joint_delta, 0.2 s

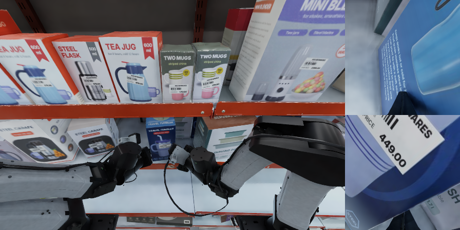R joints 58 107 24 64 23 -34, 268 -3 394, 79 54 -30, 58 -51 63, 0. L joints -50 69 14 22 -24 -51, 249 122 404, 80 -32 -50, -2 -86 51, 0. Camera -76 12 883, 77 1 -64, 1 -100 -1

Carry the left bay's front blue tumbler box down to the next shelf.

R507520568474383422500 L543416480456590533500
